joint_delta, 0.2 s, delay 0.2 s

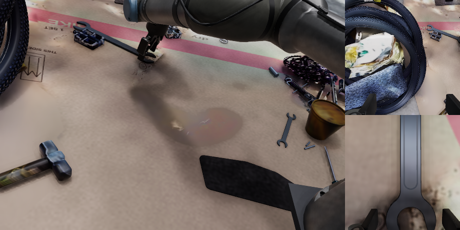R joints -63 -187 -19 -58 96 -38, 853 -71 19, 7 15 -99, 90 -43 0, 84. L joints -46 -53 -110 -86 72 41, 368 441 749, 48 -1 -88, -1 -100 0, 87. Camera -237 -61 708, 75 -11 -66, 3 -98 20

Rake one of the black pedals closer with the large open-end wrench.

R498501490517504499499
